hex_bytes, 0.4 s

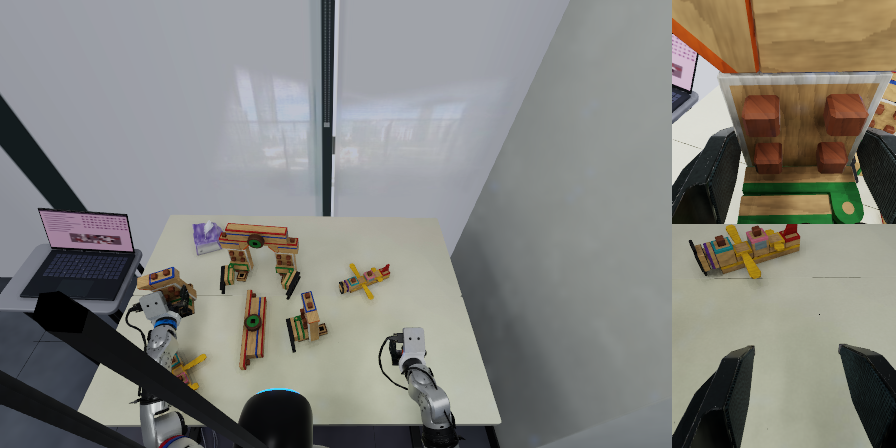R 200 850 370, -3 51 86, 100 1 3, 49. L -434 794 474, -25 16 95, 95 -16 28, 64. Camera 1000, 2 73 68, 100 -2 0

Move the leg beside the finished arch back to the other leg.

80180780180080080066293FA2B6EE5C88C879EB94
